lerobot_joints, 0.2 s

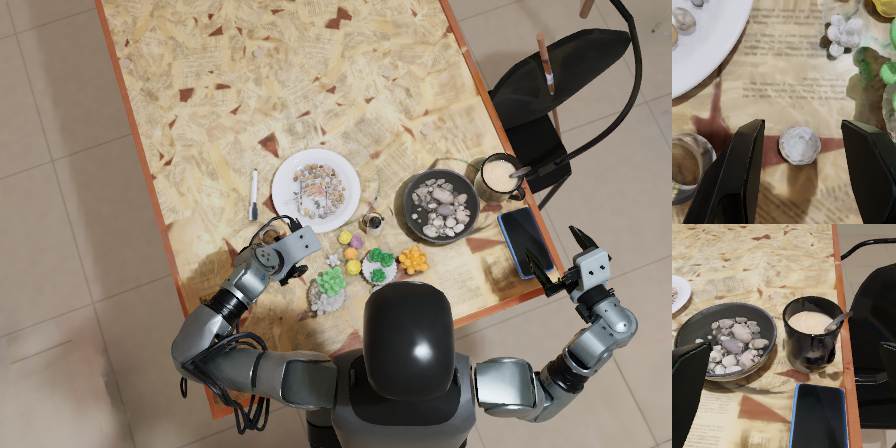R joints -9 -22 -57 -35 7 53 81, 243 -263 209, 85 44 -27, 45 -89 -4, 82. L joints -27 78 -28 -23 -39 46 -34, 238 176 51, 24 -41 -88, -87 -50 -1, 37. Camera -29 98 1311, 26 1 -97, 2 -100 0
{"right_j1.pos": -9.2, "right_j2.pos": -22.3, "right_j3.pos": -57.0, "right_j4.pos": -35.3, "right_j5.pos": 7.5, "right_j6.pos": 53.3, "right_j7.pos": 80.6, "right_grip.pos": 100, "left_j1.pos": -26.6, "left_j2.pos": 77.7, "left_j3.pos": -27.7, "left_j4.pos": -22.5, "left_j5.pos": -39.5, "left_j6.pos": 45.7, "left_j7.pos": -34.0, "left_grip.pos": 46}

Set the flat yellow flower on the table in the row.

{"right_j1.pos": -9.2, "right_j2.pos": -22.3, "right_j3.pos": -57.0, "right_j4.pos": -35.3, "right_j5.pos": 7.5, "right_j6.pos": 53.3, "right_j7.pos": 80.6, "right_grip.pos": 100, "left_j1.pos": -39.4, "left_j2.pos": 75.6, "left_j3.pos": -38.4, "left_j4.pos": -17.4, "left_j5.pos": -26.2, "left_j6.pos": 38.3, "left_j7.pos": -50.9, "left_grip.pos": 40}
